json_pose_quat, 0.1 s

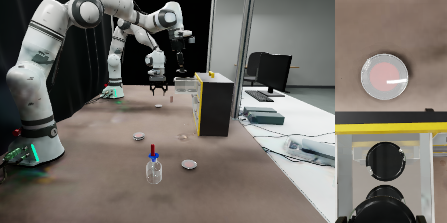R 600 -96 343, 19 0 -98, -1 -100 0, 61. L 432 267 94, -1 0 -100, -100 3 1, 80. Camera 557 -1227 462, -3 95 -32, 100 4 1
{"right": {"position": [0.600, -0.096, 0.343], "rotation": [0.001, 0.995, -0.007, 0.096], "gripper": 0.061}, "left": {"position": [0.432, 0.267, 0.094], "rotation": [0.002, 0.695, -0.719, -0.002], "gripper": 0.080}}

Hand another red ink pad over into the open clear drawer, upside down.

{"right": {"position": [0.604, -0.096, 0.323], "gripper": 0.021}, "left": {"position": [0.431, 0.260, 0.076]}}
